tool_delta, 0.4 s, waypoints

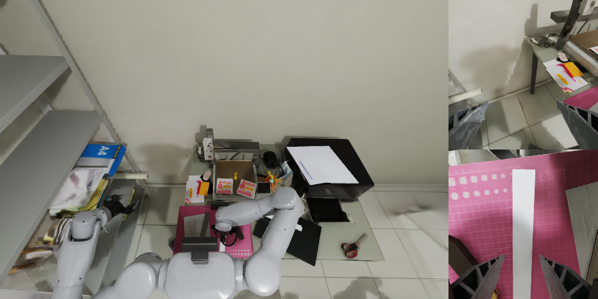R 27 1168 315, 0 100 0, -99 0 11, 40. L -461 951 420, 28 61 74, 93 0 -36, 83. Camera 1219, 2 78 63, 100 -2 0

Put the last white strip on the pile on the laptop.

R499500538500500500501
